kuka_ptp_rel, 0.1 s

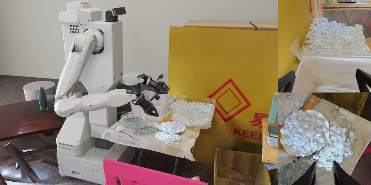R joints 12 -33 12 122 -26 -54 6, 475 -182 166, 61 36 -70, 48 -88 -4, 25. L joints -32 4 3 -127 4 27 -1, 441 247 181, 93 1 -37, 0 -100 -1, 89. Camera 893 -1730 902, -31 89 -34, 94 33 0

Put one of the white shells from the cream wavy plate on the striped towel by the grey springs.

R: PTP_REL {A1 -3.49, A2 -3.59, A3 4.06, A4 -0.76, A5 -5.03, A6 0.02, A7 -2.53}
R: GRIP(24.8)
